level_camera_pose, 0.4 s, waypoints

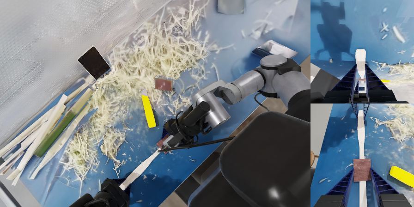R 39 964 11, -46 78 -43, -69 -1 72, 51. L -121 966 -143, 28 93 26, -68 0 73, 26. Camera 979, -1 98 17, 100 1 0
R510741253454578457431499572051 L470742214528593526432500573026

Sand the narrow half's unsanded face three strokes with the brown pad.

R515742258455579458432500573010 L470742214527593526431499573000
